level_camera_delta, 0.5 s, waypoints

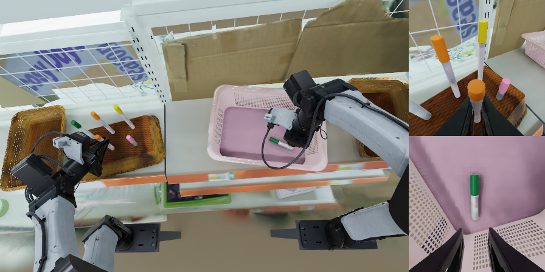R 220 684 263, -1 100 0, 46 0 89, 33. L -341 616 245, 40 34 85, 91 -2 -42, 12. Camera 760, -7 92 38, 100 7 0

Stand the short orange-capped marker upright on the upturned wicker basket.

R501519500500500500501 L501510502500500501488
